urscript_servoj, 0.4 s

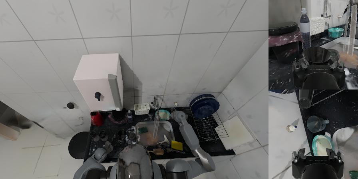R joints -49 40 18 106 140 31 74, 553 -386 183, 56 -4 -83, -80 24 -55, 71. L joints 97 -42 -14 -115 -29 4 7, 390 115 83, 70 -60 -38, -65 -76 0, 80. Camera -60 -9 1326, 64 -1 -77, -4 -100 -2
servoj([-0.8469, 0.7044, 0.3212, 1.8467, 2.4364, 0.5443, 1.2954]) # right
rq_move(76) # right
servoj([1.6849, -0.7278, -0.2487, -2.0056, -0.5061, 0.0655, 0.1244]) # left
rq_move(55) # left

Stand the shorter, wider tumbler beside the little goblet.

servoj([-0.5099, 0.6659, 0.0892, 1.5403, 2.2603, 0.4512, 1.4956]) # right
rq_move(78) # right
servoj([1.6821, -0.7419, -0.2500, -1.9886, -0.4963, 0.0614, 0.1319]) # left
rq_move(159) # left
